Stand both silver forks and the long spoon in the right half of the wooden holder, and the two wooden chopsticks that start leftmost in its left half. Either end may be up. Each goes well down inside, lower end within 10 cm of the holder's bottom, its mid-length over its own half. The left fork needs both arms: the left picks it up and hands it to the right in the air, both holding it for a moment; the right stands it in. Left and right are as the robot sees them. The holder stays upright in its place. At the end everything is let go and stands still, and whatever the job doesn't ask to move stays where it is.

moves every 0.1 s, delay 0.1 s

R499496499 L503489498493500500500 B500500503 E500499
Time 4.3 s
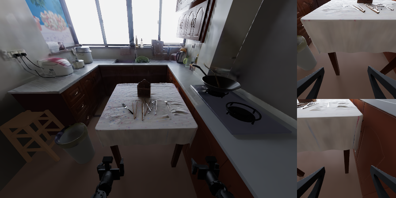C535 R578661327503537593600501496089e568649168 L451661327498536593600499502089e459649170 E500533

R497492499 L507476496486501500500
R495486498 L508461498486501500500
R494485497 L508458500486501500500
R493484496500499500495e509499498 L506467495483501501500e353489549
R495490498500499500495e511499499 L504476501492502501500
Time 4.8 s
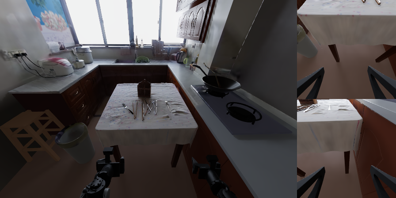C535 R577656325504537593600500496087e568648167 L455649325500558582600497502089e452651178 E500533

R495488498 L503477495486501502500e336471557
R495484497499499500500 L506472490478502502500e336453572
R493480496 L508464486477506501500e346438571
R494484498 L505466487478505503500e371434563
R497490499 L502478485478504505500e395436552
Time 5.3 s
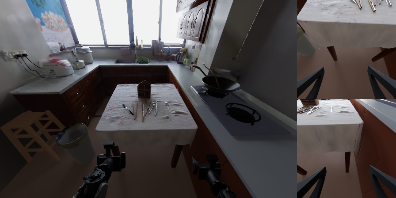C534 R574653322502538593600500498084e570647164 L454644323501562579600494503089e427649183 E500533

R498496499e507467497 L502492484477502506500e420441541
R495489497498499500494e507466496 L501489484482503505500e439445531
R495487498499499500494 L499491489485501506500e462453520
R495480498499499500500 L499482493493502504500e480459510
R496486498 L501481498496500502500
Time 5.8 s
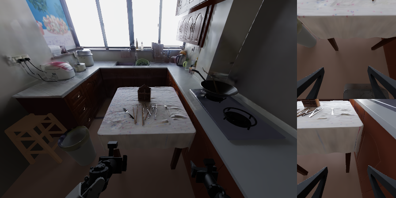C534 R574658322503539592600500496078e569641163 L456646321501577564600499499089e407638196 E500533

R494482496 L506473497
R493478495498499500500 L508469495500500500500
R494482496 L505476496499499501500
R494479497499499500493 L507475495
R493475496498499500493 L508470495500500499500
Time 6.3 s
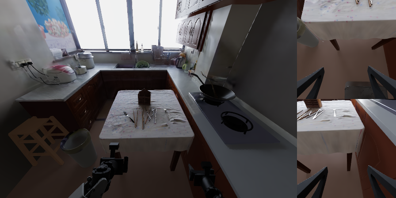C534 R572665320501541591600501498075e571642162 L459650319500577564600500500089e409640194 E500533

R494481497e506467498 L505476496498500500500
R494479497499498500500e506467498 L506474496
R494475495498498499500 L507468495
R492470494496498499493 L507464494501500500500
R493477497498499500493 L506474496499499501500
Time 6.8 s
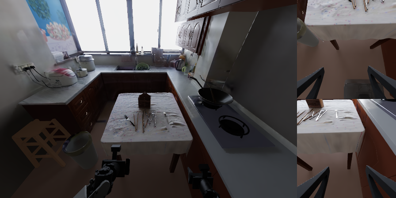C534 R570671318500546589600500500068e572643161 L461652318500577564600499500089e412642193 E500533

R494476497499499500500 L508475495
R493474495497498500500 L508471495500500499500
R494480496497498500500 L505476496498500500500
R493476497498498500500 L506473496
R493473495496498500493 L507468495
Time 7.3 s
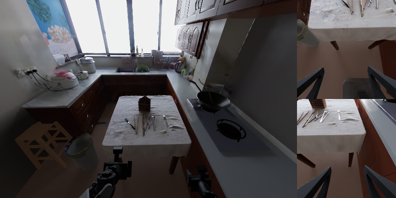C533 R568671317498549587600500502064e573639161 L464651316500578563600499501089e415640191 E500533

R491468494496498499493 L507464495501500500500
R493475497 L507475496498499501500
R493476496497498500500 L507474496
R493474493495497500500 L507470494500500499500
R494478496497498500500 L505476496498499501500
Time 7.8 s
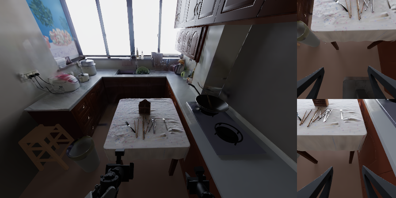C534 R568676308498557582600500503057e573642155 L469655310501578563600499499089e418643186 E500533

R493474497498498500492 L506474496
R492472494495498500492 L508469495
R490466493494497500487 L508464494500501499500
R493473497497498500491 L506473496498500500500
R493474497497498499500 L506473496
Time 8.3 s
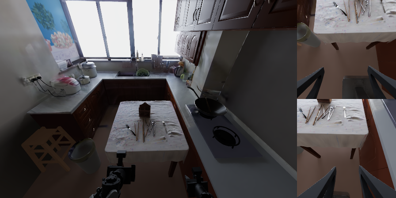C534 R563679312494561579600501507040e574643161 L470658314501578563600499500089e420646189 E500533

R492471494494497499500 L507469495
R490464494494496500500 L508465493500500500500
R494471499498498500500 L506474496498499501500
R497485502 L504486498
R497496500 L502493499
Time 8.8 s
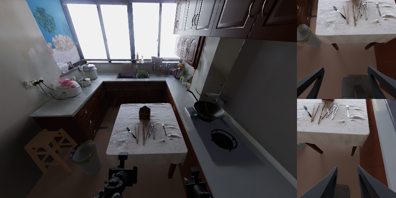C534 R559682310493567574600500509040e573644162 L471661313500579561600500500089e421647188 E500533

R498497500e505496501 L502494499e499496500
R498496501e505502501 L501496499e498502500
R499497501e504505501 L502498500e498504500
Re502505501 L502499500e498504501
Re501505500 L501498499e497504500
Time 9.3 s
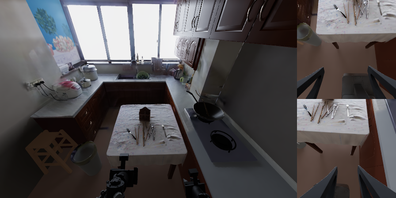C533 R558685309492568573599499511040e575644162 L470663311499579561600500502089e423647186 E500533

Re501505500 L500498500e497504500
Re501505500 Le497504501
Re501505500 Le497504501
Re500505500 Le497504501
Re500505500 Le497504501
B505500500
B510501500
B515501500
B518502500
B519502500
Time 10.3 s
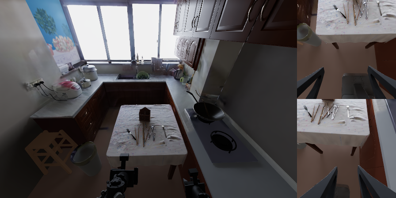C534 R560684308493567574600500510040e574643160 L471662311500579561600500501089e423646186 E500533

B519503500
B520503500
B520503500
B520503500
B520503500
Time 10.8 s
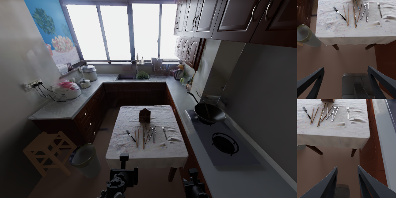C533 R562683310492567574599500511040e579643162 L473662311499579561600500502089e426646185 E500533

B519503500
B519503500
B519503500
B520503500
B520503500
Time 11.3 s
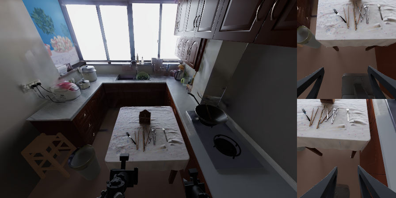C534 R556683309493567574599500510040e572643162 L468662312499579561600500501089e420646186 E500533

B520503500
B520503500
B520503500
B520503500
B520503500
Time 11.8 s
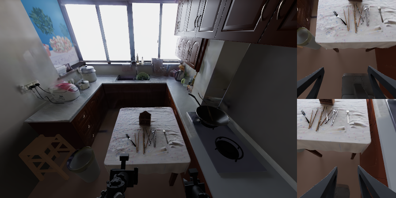C533 R562685309492567573599500512040e579644161 L473663310499579561600500503089e427647184 E500533

B519503500
B519503500
B519503500
B520503500
B520503500
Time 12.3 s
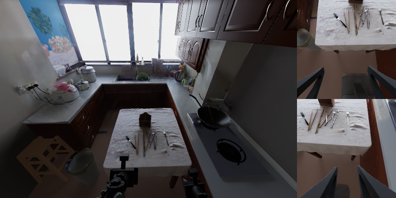C534 R557680314493567574599500510040e573640167 L469658317499579561600500501089e421643191 E500533

B520503500
B520503500
B520503500
B519503500
B519503500
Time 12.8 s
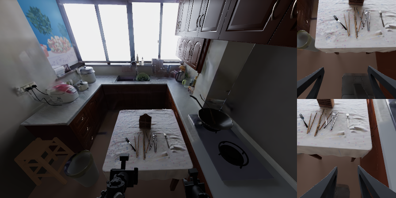C533 R560684311493567574599500511040e576644163 L472663313499579561600500501089e424647187 E500533

B519503500
B520503500
B520504500
B520504500
B520504500
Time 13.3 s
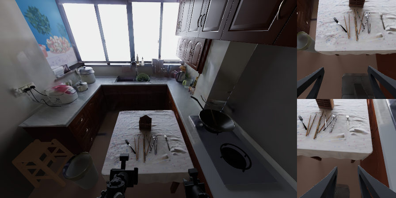C534 R559680310492567574599500511040e575640162 L470659311499579561600500502089e423643186 E500533

B520503500
B520503500
B520503500
B519503500
B519503500
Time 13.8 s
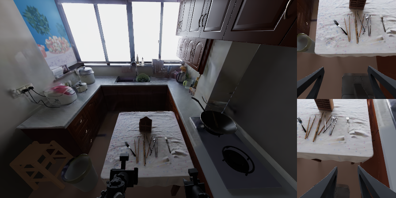C534 R558685311493567574599500510040e573645163 L469663313499579561600500501089e421648188 E500533

B519503500
B520503500
B520503500
B520503500
B520503500
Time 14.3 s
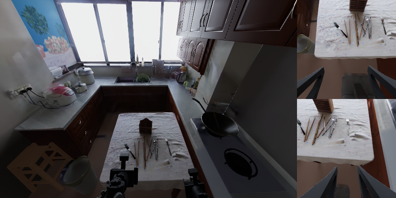C534 R558685307493567574599500510040e574644160 L470663310499579561600500501089e422648184 E500533

B519503500
B519503500
B519503500
B520503500
B520503500
